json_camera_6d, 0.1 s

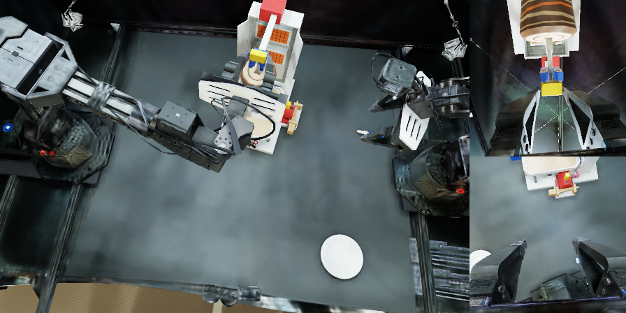R 279 -68 667, -49 10 87, 42 -84 34, 66. L 41 -181 598, 29 -79 54, -95 -28 10, 29. Camera 802, 1 -38 -93
{"right": {"position": [0.279, -0.068, 0.667], "rotation": [-0.766, -0.529, -0.366, 0.421, -0.842, 0.337], "gripper": 0.066}, "left": {"position": [0.041, -0.181, 0.598], "rotation": [-0.078, 0.546, 0.834, -0.954, -0.284, 0.096], "gripper": 0.029}}

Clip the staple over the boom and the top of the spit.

{"right": {"position": [0.279, -0.068, 0.667], "rotation": [-0.766, -0.528, -0.365, 0.420, -0.843, 0.337], "gripper": 0.067}, "left": {"position": [0.041, -0.174, 0.596], "rotation": [-0.080, 0.551, 0.831, -0.952, -0.289, 0.100], "gripper": 0.000}}
